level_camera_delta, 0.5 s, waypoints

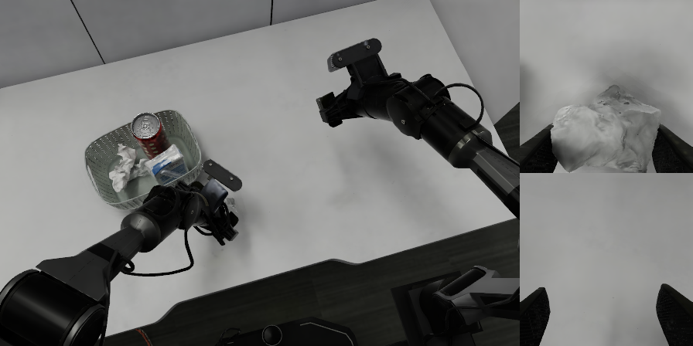R 142 712 401, -30 80 53, 87 0 49, 73. L -82 880 235, 22 95 22, 73 -1 -68, 63. Camera 933, 0 94 34, 100 0 0

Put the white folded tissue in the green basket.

R500500500500500500501 L404388546503495499494
